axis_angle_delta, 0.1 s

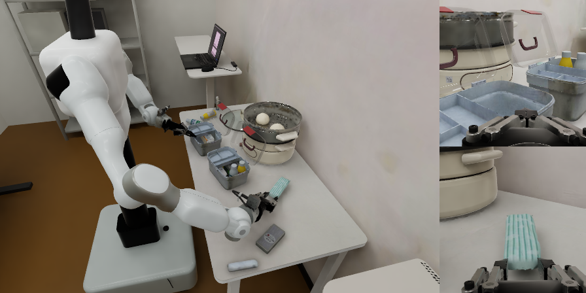R 640 -277 27, 71 61 -37, 65 -76 0, 37. L 354 147 98, 79 -58 -19, -59 -81 -1, 0. Camera 268 -931 822, 16 79 -59, 98 -20 0

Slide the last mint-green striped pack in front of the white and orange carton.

right position: -1.1 -0.9 3.9; rotation: 0.57 -0.69 0.45 7.9; gripper: 2.4
left position: 0.1 0.1 -0.3; rotation: 0.69 0.72 0.06 0.4
